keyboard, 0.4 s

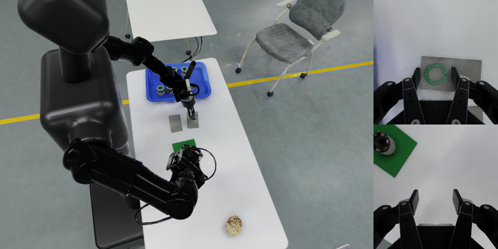R 39 1021 398, 15 97 20, 78 0 -63, 60. L 40 1129 786, 22 97 2, 11 0 -99, 56. Camera 1146, 0 84 54, 100 0 0

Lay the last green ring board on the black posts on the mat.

R> r1 s1 L> x1
